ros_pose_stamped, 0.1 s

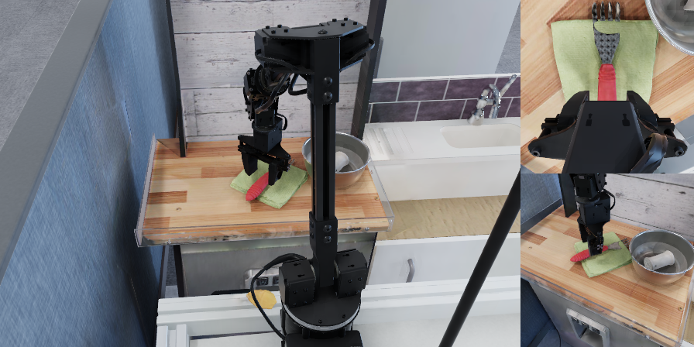R 290 54 41, -2 1 -100, -61 -79 0, 39. Camera -341 90 586, 75 -4 -66, -5 -100 0
pose: {position: {x: 0.2905, y: 0.0538, z: 0.0411}, orientation: {x: -0.947, y: 0.321, z: 0.010, w: 0.004}}
gripper: {position: 0.0388}

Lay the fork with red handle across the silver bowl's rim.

pose: {position: {x: 0.2905, y: 0.0539, z: 0.0330}, orientation: {x: -0.950, y: 0.314, z: 0.010, w: -0.001}}
gripper: {position: 0.0390}
